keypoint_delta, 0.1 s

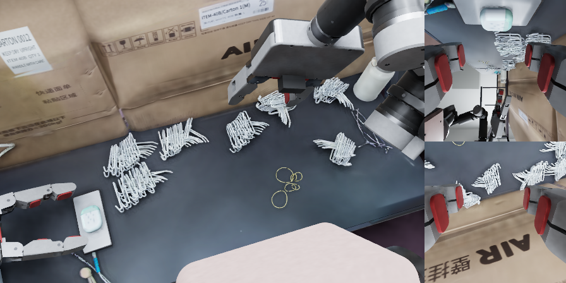R 103 675 396, -20 97 17, -98 -19 -4, 106. L -297 808 177, 81 50 29, -33 -1 94, 106. Camera 897, 0 92 40, 100 0 0

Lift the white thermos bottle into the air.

R592514569517496499516507526 L502502499501500500500499499
